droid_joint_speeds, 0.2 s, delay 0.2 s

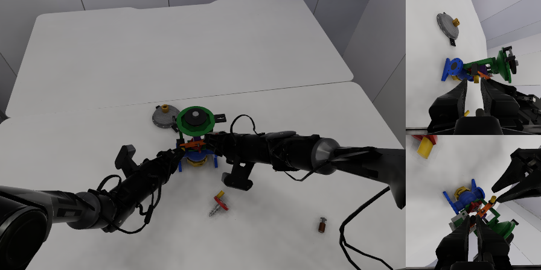R joints 30 110 -63 -77 -9 -59, 408 -22 118, 56 51 -65, -3 80 60, 10. L joints -27 111 -40 19 -49 -76, 394 68 105, 72 -60 -35, 3 -47 88, 25. Camera 14 44 688, 60 -6 -80, -10 -99 0

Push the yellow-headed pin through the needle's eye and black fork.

[0.00, 0.00, 0.00, 0.00, 0.00, 0.00, 1.00, 0.01, 0.00, 0.02, 0.00, -0.02, 0.03, 0.74]
